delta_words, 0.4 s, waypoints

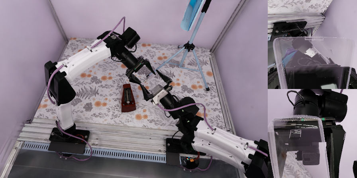R 81 525 375, -61 -25 75, 71 -60 37, 84. L 73 554 400, 72 56 -40, 69 -60 40, 69. Camera 840, 2 85 53, 100 -2 0

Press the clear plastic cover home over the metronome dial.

R down 18 away 2 tipnear 2 cw 1 tipright 3 open 1 L right 3 down 4 away 4 tipaway 0 close 10
